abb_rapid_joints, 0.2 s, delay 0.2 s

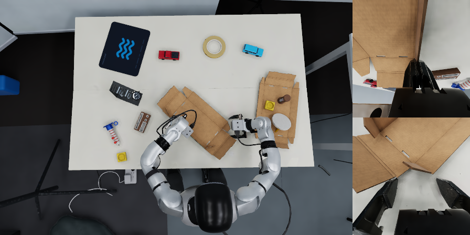R joints -52 -52 46 42 19 -11 75, 295 -163 17, -3 62 -78, 100 1 -2, 80. L joints -70 40 -60 12 39 4 -84, 341 122 41, 21 18 -96, -72 70 -2, 2. Camera 224 109 1222, 11 0 -99, -4 -100 0
T_ROB_R: MoveAbsJ [-51.6,-52.3,45.7,41.6,19.4,-11.5,75.2], vmax, fine, tool0;
T_ROB_R: g_MoveTo 79.8;
T_ROB_L: MoveAbsJ [-69.6,39.9,-59.6,12.3,39.3,4.1,-84.4], vmax, fine, tool0;
T_ROB_L: g_MoveTo 2.5;

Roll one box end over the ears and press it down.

T_ROB_R: MoveAbsJ [-54.0,-59.8,52.9,20.0,24.4,5.1,69.6], vmax, fine, tool0;
T_ROB_L: MoveAbsJ [-69.5,39.9,-59.5,11.9,39.2,4.5,-84.2], vmax, fine, tool0;
T_ROB_L: g_MoveTo 0.0;
